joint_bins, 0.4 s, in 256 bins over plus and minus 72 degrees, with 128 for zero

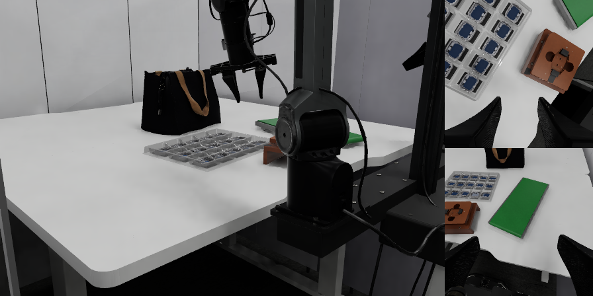R joints 9 1 -27 4 64 -5, 104 -276 235, 80 19 -57, 23 -97 -1, 100. L joints -20 93 -71 -17 65 36, 290 133 174, 1 -31 -95, -77 -60 19, 45. Camera -343 810 302, 70 -66 -27, -68 -73 0

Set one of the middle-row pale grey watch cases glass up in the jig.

128 128 128 128 128 128 255 125 165 85 122 131 150 115
